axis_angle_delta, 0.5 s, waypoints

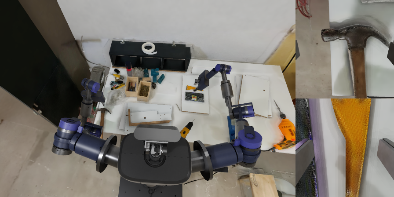R 663 -346 57, 5 33 -94, 99 -14 0, 62. L 411 465 110, 1 0 -100, -4 -100 0, 90. Camera -189 19 1314, 49 3 -87, 7 -100 0

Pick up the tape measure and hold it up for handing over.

right position: -0.5 1.2 2.4; rotation: 0.77 0.02 0.64 0.7; gripper: 7.0
left position: 0.0 0.0 0.0; rotation: 0.52 0.66 -0.55 0.1
